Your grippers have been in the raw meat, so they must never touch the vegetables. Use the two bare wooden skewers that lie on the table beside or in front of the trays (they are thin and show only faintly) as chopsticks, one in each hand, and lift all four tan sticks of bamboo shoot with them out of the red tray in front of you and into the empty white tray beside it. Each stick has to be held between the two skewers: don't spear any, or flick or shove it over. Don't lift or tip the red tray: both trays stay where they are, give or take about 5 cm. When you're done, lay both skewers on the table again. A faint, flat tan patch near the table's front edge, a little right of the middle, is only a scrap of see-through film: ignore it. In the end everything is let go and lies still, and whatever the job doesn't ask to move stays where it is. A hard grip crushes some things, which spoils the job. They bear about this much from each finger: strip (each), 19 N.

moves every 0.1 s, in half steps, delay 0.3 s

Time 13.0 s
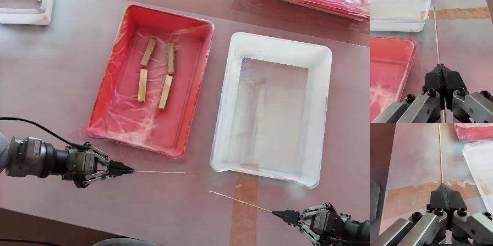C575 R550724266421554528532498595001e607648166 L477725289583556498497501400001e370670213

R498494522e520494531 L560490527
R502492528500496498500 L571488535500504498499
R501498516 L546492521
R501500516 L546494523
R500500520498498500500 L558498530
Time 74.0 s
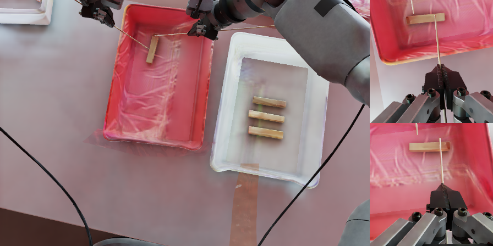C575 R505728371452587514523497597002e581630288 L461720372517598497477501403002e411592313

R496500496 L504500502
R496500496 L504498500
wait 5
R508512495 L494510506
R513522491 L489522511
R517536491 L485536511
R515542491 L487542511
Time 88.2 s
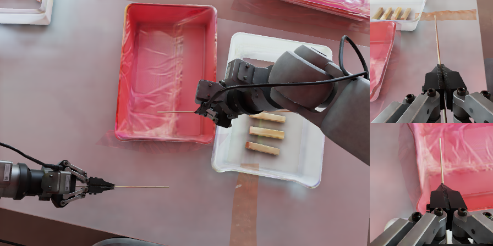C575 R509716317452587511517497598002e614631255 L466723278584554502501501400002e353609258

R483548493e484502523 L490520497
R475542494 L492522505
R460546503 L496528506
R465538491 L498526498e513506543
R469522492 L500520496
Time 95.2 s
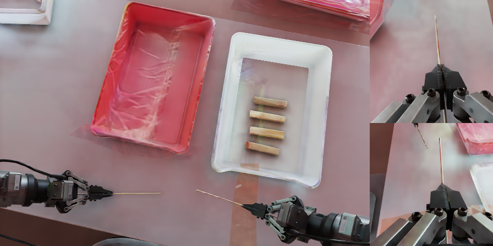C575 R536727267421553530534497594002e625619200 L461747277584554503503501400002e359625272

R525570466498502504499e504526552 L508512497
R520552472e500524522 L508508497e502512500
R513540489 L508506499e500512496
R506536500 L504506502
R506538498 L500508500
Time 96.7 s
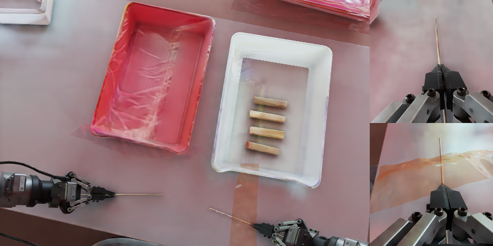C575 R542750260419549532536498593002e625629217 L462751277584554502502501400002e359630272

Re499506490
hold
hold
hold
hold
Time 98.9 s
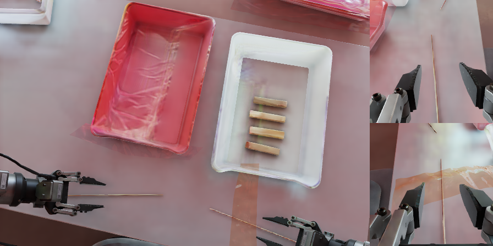C575 R548734257419549531535499594044e625620199 L456734276584554500500499400044e352619254

R509484507 L491480513e501482488
R496498502
hold
hold
hold
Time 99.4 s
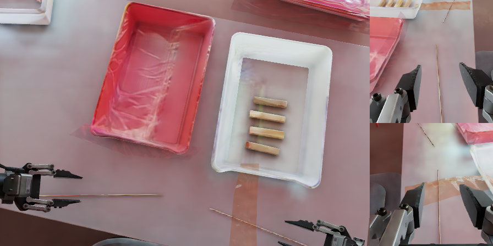C575 R554722255419549532536498593044e621612184 L449722277584554502502501400044e349611234

hold
hold
hold
hold
hold
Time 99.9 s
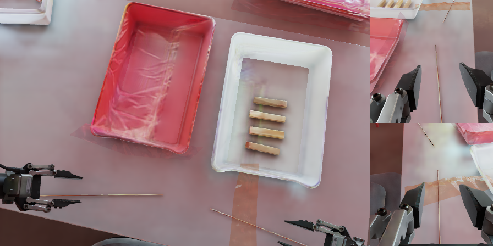C575 R554722255419549532536498593044e621612184 L450721277584554502502501400044e349611234

hold
hold
hold
hold
hold
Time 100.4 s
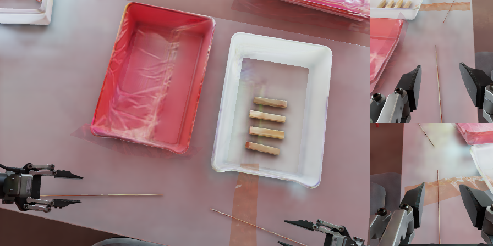C575 R554722256419549532536498593044e621612184 L450721277584554502502501400044e349611234

hold
hold
hold
hold
hold
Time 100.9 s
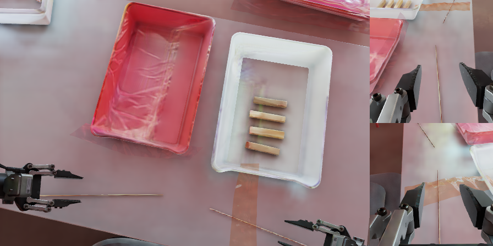C575 R554722256419549532536498593044e621612184 L450721277584554502502501400044e349611234

done
